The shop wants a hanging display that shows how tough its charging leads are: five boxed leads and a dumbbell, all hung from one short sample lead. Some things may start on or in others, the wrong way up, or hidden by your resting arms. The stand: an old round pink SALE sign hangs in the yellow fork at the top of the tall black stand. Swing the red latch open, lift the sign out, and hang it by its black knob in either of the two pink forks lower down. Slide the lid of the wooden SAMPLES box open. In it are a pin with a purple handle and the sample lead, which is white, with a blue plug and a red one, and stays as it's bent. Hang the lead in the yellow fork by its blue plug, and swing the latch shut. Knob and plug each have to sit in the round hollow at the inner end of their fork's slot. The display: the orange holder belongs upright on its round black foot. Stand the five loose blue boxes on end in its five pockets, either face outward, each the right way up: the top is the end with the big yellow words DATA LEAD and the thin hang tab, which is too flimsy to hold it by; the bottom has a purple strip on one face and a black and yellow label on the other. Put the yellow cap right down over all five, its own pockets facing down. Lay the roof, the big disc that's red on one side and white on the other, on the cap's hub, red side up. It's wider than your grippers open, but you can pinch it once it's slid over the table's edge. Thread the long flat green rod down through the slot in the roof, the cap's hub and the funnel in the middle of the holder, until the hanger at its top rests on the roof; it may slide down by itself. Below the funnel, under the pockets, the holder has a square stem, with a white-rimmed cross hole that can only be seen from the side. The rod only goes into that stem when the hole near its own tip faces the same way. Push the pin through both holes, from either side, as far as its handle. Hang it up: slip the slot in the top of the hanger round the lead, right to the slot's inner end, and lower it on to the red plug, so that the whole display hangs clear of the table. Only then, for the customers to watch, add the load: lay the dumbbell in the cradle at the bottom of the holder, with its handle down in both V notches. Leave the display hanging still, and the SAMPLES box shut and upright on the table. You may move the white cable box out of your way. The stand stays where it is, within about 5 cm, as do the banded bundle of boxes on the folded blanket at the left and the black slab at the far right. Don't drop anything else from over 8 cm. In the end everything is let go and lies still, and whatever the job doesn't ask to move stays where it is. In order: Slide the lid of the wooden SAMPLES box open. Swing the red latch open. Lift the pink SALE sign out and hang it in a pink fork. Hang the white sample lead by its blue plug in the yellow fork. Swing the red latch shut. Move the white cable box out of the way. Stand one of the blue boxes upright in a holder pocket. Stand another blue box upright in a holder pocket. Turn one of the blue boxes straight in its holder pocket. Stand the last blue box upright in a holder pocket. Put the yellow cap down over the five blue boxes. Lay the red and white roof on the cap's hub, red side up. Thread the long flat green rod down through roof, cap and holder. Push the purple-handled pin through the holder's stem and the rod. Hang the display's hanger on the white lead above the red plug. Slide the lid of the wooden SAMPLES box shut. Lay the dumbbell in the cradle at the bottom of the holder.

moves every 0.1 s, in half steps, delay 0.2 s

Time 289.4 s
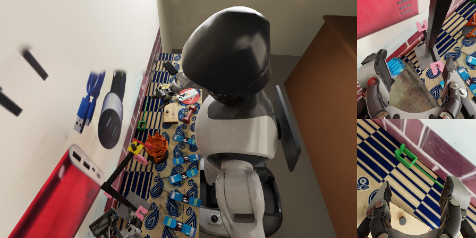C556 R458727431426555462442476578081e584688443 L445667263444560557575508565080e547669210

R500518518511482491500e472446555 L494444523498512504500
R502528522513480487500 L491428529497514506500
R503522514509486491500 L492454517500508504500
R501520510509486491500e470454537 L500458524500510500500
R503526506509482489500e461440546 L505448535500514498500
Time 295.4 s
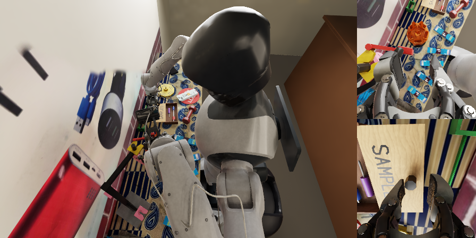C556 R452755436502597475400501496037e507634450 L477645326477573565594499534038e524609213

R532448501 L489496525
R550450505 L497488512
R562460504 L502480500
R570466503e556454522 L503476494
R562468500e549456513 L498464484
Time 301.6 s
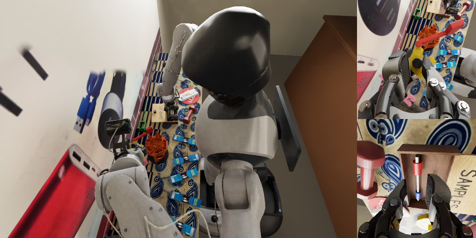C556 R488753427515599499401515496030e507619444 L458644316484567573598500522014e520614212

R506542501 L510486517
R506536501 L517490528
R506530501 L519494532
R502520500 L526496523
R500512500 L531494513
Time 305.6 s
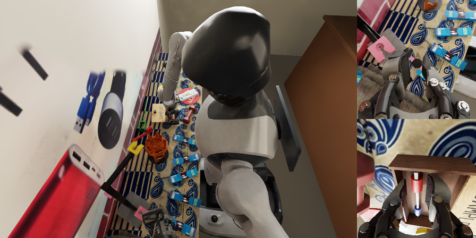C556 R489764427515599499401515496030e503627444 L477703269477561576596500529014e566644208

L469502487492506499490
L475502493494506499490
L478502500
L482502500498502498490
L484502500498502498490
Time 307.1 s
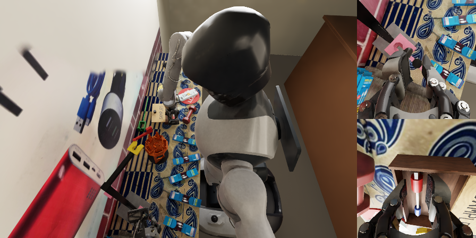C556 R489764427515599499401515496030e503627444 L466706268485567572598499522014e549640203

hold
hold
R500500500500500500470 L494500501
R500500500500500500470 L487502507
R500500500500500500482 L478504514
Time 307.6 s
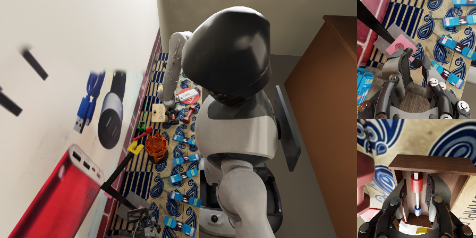C556 R489764427515599499401515496019e503627444 L466706268484567572598500522014e549641203

R500500500500500500484 L474504517500500502490
R500500500500500500484 L474502515e474512499
R500500500500500500484 L474500515e474512499
L475496513
L476496514
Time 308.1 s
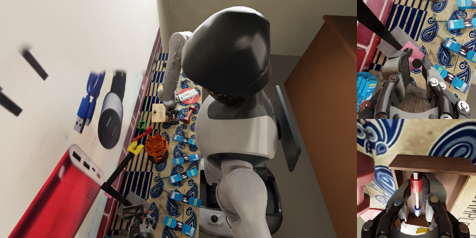C556 R489764427515599499401515496017e503627444 L460707271484567572598500522014e543641203

R500496500 L483500510
R498492500 L487504507
R498480500 L494506503
R500470500 L498510502
R498464502 L500508500
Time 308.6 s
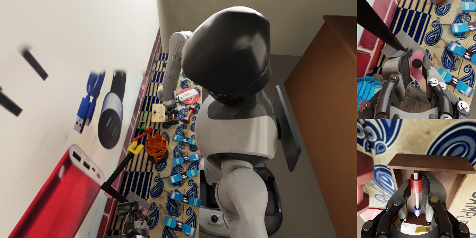C556 R488762427515599499401515496017e503625444 L456707273483567572598501522014e539641203

R498468504 L500506500
R498472504
R502484502
R502486500
R504486500
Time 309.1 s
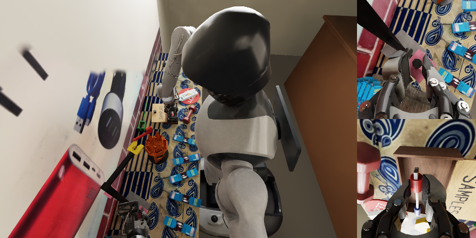C556 R487755427514599499401514496017e506620444 L456708273483567572598500522014e538641203

R502486502
R502488502
R502490502
R502490500
R504488500
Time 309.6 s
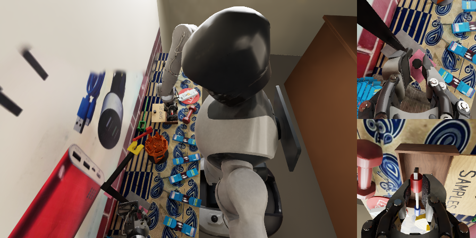C556 R486752427515599499401514496017e507618444 L456708273483567572598500522014e538641203

R504492500
R504496502
R504500502
R504500500
R504500500
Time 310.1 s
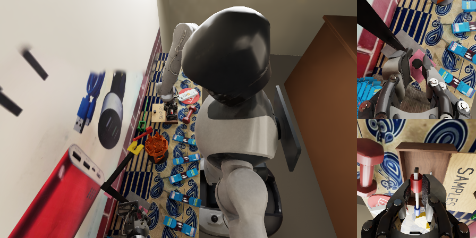C556 R486751427515599499401515496017e508616444 L456708273483567572598500522014e538641203

R504500500
R504500500
R504500500
R504500500
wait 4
L500502500500500500518
L500502500500500500518
L503494492498500500515
L504488484
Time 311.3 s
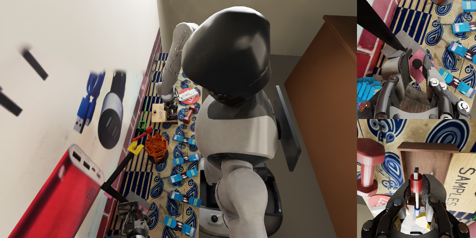C556 R487751427515599499401515496017e508616444 L456708274483567573598501522026e538641203

L505474472
L505462466
L501466468
L500474476
L503490486
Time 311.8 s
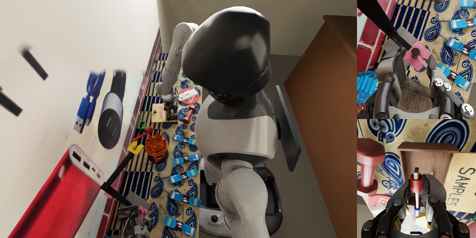C556 R487751427515599499401515496017e508616444 L457703267483568572598501522030e542641203

L505496494
hold
L500496500
L500496500
L500496500
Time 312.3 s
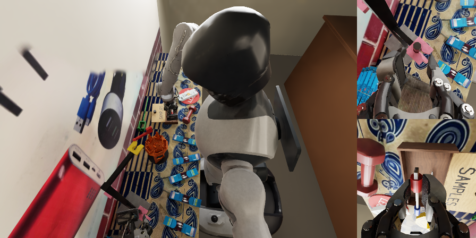C556 R487751427515599499401515496017e508616444 L458702266483568571597501523030e543638203

L500496500
L500496500
L500496500
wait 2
R498498498500498504490 L501488506500500500514
R496496496499494506490 L501478510500500500514
R493492493497486510490 L504458522500500500509
R489488489495482514490 L505442531
R491490491495488512490 L503450526
R491488489495486512490 L504450524
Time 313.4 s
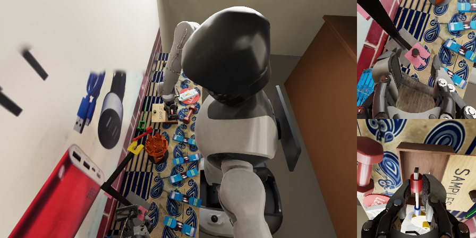C556 R486749426509600498401508487017e510615445 L459694270483568571597500523043e544638203

R489486489493482513490 L505442529
R489486487493482513490 L504430537
R493490493495490510490 L502454524
R493490491495488510490 L504456524
R489488489495482514490 L505446529
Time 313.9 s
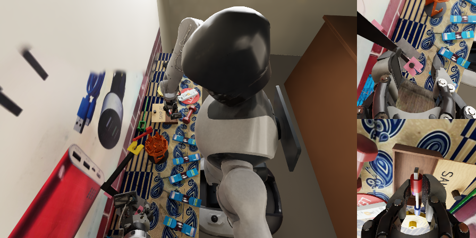C556 R484746424500600494403498475017e514613447 L460681276483568572597501523043e545639203

R487486487494480516490 L506432537
R493490491495488510490 L504456524
R493486489495490510490e521496512 L504456524
R489482487493484513490 L505446529
R488478481490482515490 L506434537
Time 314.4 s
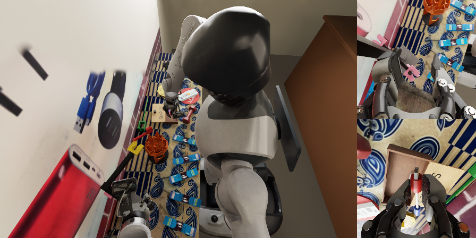C556 R481744421491599489408487462017e518611449 L461669282482568571597500524043e542640203

R493484489495490510490 L504458522
R493480485495488510490 L506456523
R490472479493482513490 L507446529
R488466477492482515490 L506434537
R491476485495490510490 L504458522
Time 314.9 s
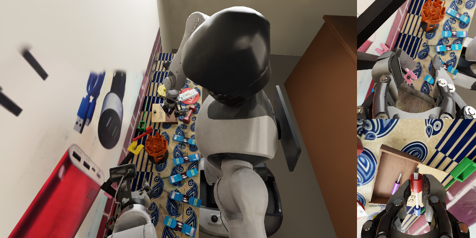C556 R479738417482597481417475451017e523608450 L462656290483568572597500524043e536638203

R494476483495488510490 L504456521
R490470477493482513490 L505446527
R491464473492480515490 L505434535
R492476483495488510490 L502456522
R490470475495484512490 L504452524
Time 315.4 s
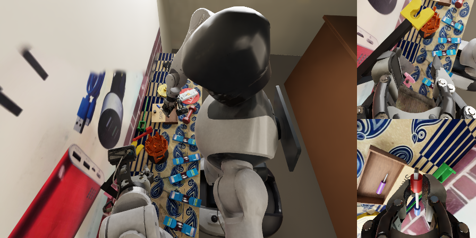C556 R477731412475593473428463442017e528605450 L463642297483568572597500523043e529633205

R486458462492474517490 L507438533
R483452454490468521490e530492505 L507444529e489444513
R483454454490468523490e527498509 L502464518e501454510
R477454445487470525490 L500482504
R478454443490470523490 L500492502
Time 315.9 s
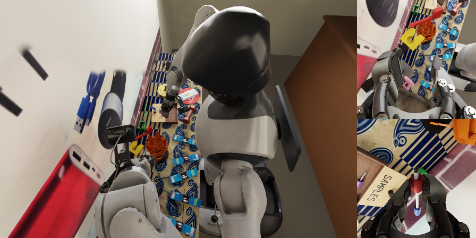C556 R474722402469586460448450431017e533603451 L465631303483568572597501523043e524625207

R476456439490472523490
R474458437489472525490
R482474456492482515490
R482476456492484515490 Le508490501
R477470445492480521490 Le508490501
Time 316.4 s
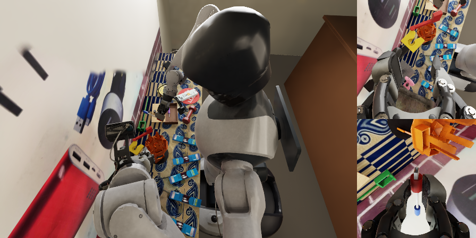C556 R469712389465576446475436427017e534604452 L465629303482568572597501523043e525622207

R481474452494484518490
R483476450494484518490
R480472440492480521490e481524508
R485476448492484517490e483522508
R485476448492486519490
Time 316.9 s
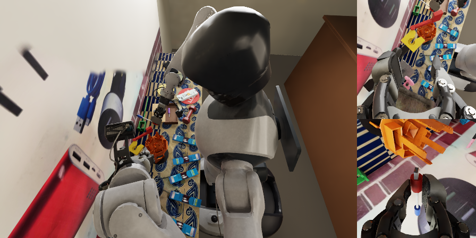C556 R465706376462567436498430429017e530607452 L465630303482568571597501523043e526621208

R486474438492482523490
R491480447494484519490
R495482447494484519490
R496478437493480525490
R499484452494484518490
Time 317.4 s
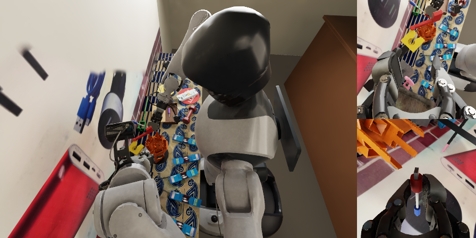C556 R462700363460555427520427434017e525610452 L465630303482568571597501523043e526621208

R505486450494484518490
R508478441493480527490
R517476429493476531490e465520490
R523478430493476529490
R529478433493476529490
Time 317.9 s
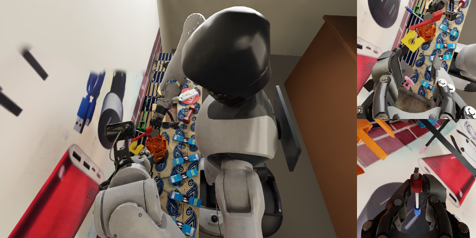C556 R462694349461541418547432444017e517613449 L465630303482568571597501523043e526621208

R533478435493476531490
R537478437493478531490
R536478439493480531490
R538478440493482531490
R538478440493486533490
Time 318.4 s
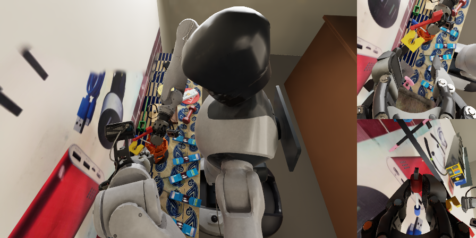C556 R469688334467525409574447458017e509617445 L465630303482568571597501523043e526621208

R536472443492488535490
R533468449492488535490
R520458462494492536490 Le506492501
R511450473496494536490e488466463 Le508492501
R500442482498496538490e496448461
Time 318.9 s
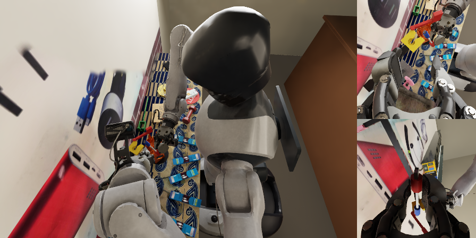C556 R475680323469510405590471467017e502618439 L465630304483568572597501523043e526621208

R495444487500496538490
R483450490501496530490
R473458491500498524490e506456464
R479474494499500514490e500456456
R480492496503498506490
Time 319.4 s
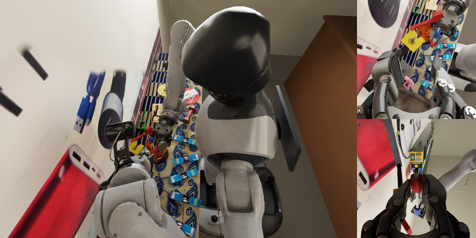C556 R472666320469498405595497469017e502610433 L465630303482568571597501523043e526620208

R476496498
R470494497e497478468
R480496496e496474459
R486500497
R486500499
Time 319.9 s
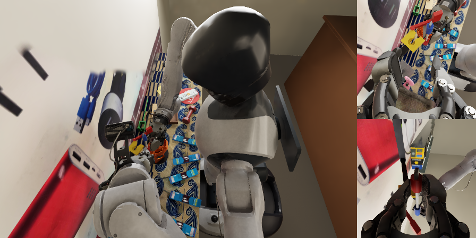C556 R466664319469498405595499469017e502604426 L465630303482568571597501523043e526620208

R484500498
R486500499e495484465
R490500499e496480459
R492504497
R492504499
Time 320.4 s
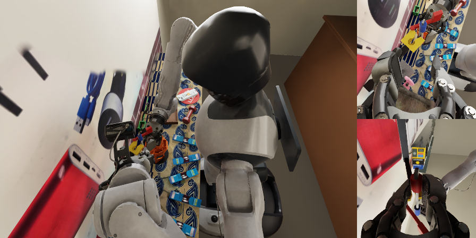C556 R463664319470498405595499470017e502601421 L465630303482568571597501523043e526620208

R494502499
Re498496484
Re498494484
hold
hold
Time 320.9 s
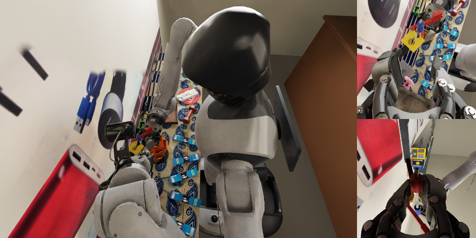C556 R462664319470499405595500470017e502599418 L465630303482568571597501523043e526620208

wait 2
R498500496500500502506
R495502491
R491504485
R490504479498498500500e487502467
R492504479e488498463
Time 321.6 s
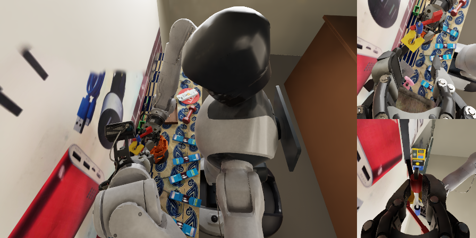C556 R461665318469499405595500469017e501599416 L465630303482568571597501523043e526620208

R494506479
R492506483
R494502483
R497502488
R497502488e496498479
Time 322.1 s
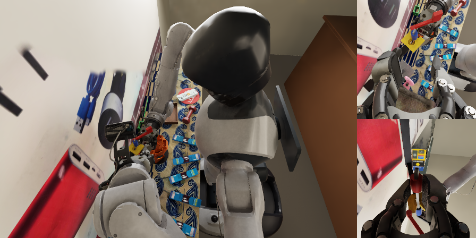C556 R458665314470498405595500470017e499600410 L465630303482568571597501523043e526620208

R497504488e496498478
R499508492
R500508498
R500510500
R500510498
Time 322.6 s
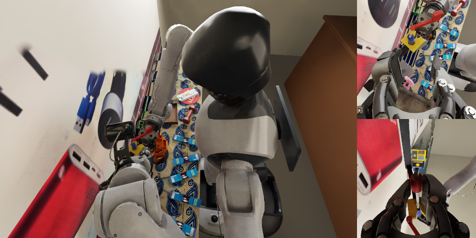C556 R458666312470498405595500470017e498600407 L465630303482568571597501523043e526620208

R500508498
R502506500
R502504500e499498486
Re499496486
R502504498
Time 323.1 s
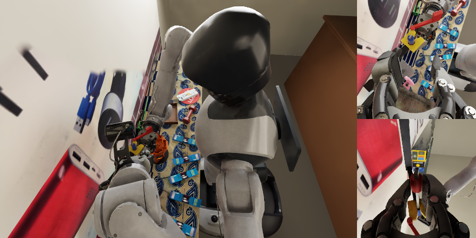C556 R458667312470497405595500470017e497601407 L465630303482568571597501523043e526620208

hold
hold
hold
R500500500500500500516 L501500508500500498493
R500500500500500500516 L500498516500498498493
R500500500500500500512 L504498537500496498495
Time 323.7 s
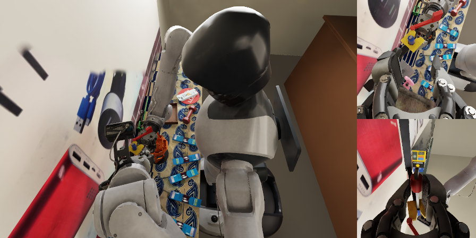C556 R458668312470498405595500470020e497600405 L465629304483568572597501523042e526619208

L511498553498496498500
R502500502 L515502566496496500500
R501500506 L515506572
R503500506 L514506558498500500500
R504500519e506494499 L512508556496498498500
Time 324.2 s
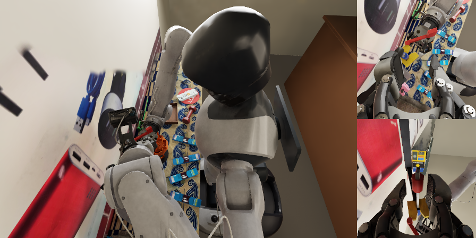C556 R458668312470498405595500470032e497600405 L466629317480568571596499527037e523611212

R507500529e508492505 L512508564494496497500
R507504529 L514512560494498499500
R507502533 L514512556496498500500
R506500537 L515512554496496500500
R504500537 L515512548
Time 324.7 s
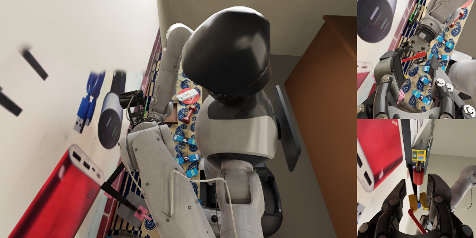C556 R459668318471498404596500471032e499599407 L469631332479570568595498531037e519601219

R503500526 L511508531
R500500518 L506510525498498500500
R501498514 L502512524
R503498512 L504512522498498500500
R503500510 L502510516
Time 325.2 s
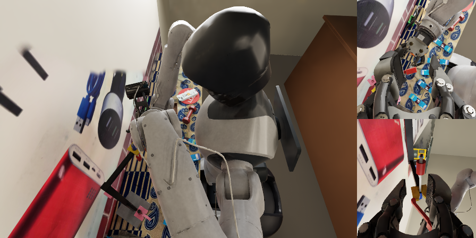C556 R460668324470498405595500470032e500598410 L471633340478571566595499533037e517595225

R501500508 L503508514
R501500506 L501508510500498500500
R502498504 L499508508
L497508508500498502500
L495510508
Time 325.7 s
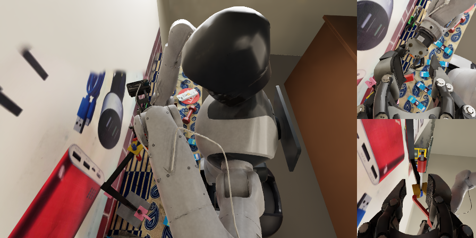C556 R460668326470498405595500470032e501598411 L470635344476571566594499534037e515593228

L497508506
L500506502
hold
hold
hold
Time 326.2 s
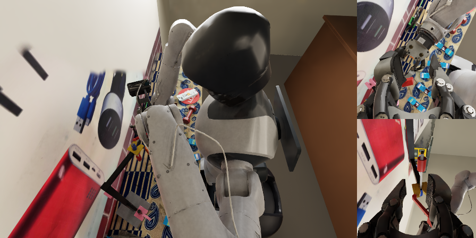C556 R460668326470498405595500470032e501598411 L470636345475571566594500535037e514592230

R498502504498502498540 L493506507
R495504508496506496540 L486512517
R488506515493512485537 L486524517
R482510522492514479518 L488532515
R477512530489518475507 L498536504
R474512536487520471500 L502534496
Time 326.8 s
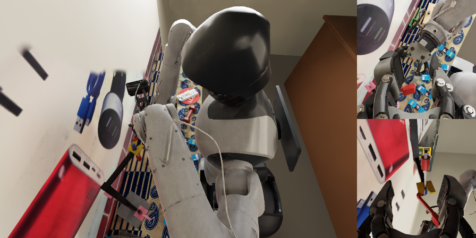C556 R458668329464497407593491464078e501599414 L467640348475571566594500535037e513592231

R476514536485522468500e503520547 L516520485500496500500
R474514538487522471500e505520547 L525508476
R476510536485522470500 L529500473500494500500
R474510534485522470500 L527498471500492500500
R476512536485520470500 L522498466500492500500
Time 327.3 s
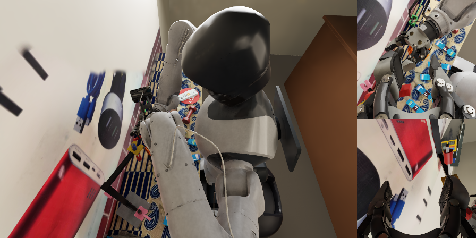C556 R451672338446498416578463450079e501602422 L471644344473571565592500538037e514594228

R478512538485520470500 L512500463500492500500
R479518548485520470500 L502500460500492500500
R480520554485520472500 L498500460500492500500
R481524564485520472500 L493498465500492500500
R483526567483520472500e527518553 L493498473500494500500
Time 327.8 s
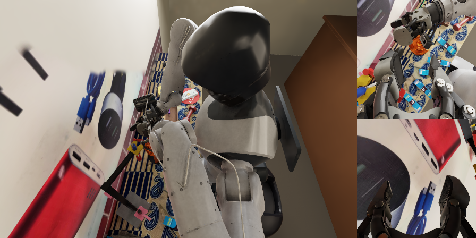C556 R445676349432504427556437445079e504604429 L473644335469571563589500545037e520598221

R489516545490514483500e520516540 L496500483
R489516547490514483500 L497500490
R490524557486516476500 L497500490500498500500
R489518547490512483500 L497500492
R493518548490512483500 L499500492
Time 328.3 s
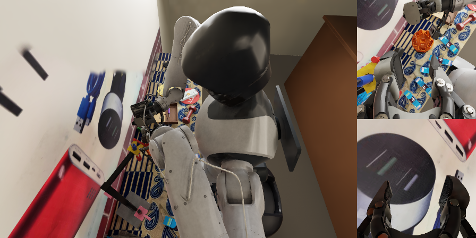C556 R443681362424511436534422447079e509607438 L473644331467571562588500547036e522602218

R492524559488518479500 L499500494
R493520552492516483500 L499500494
R497520548492514483500e527508529 L503486492
R496526558488516479500e537510536 L509470489
R497520552490514483500 L507470493
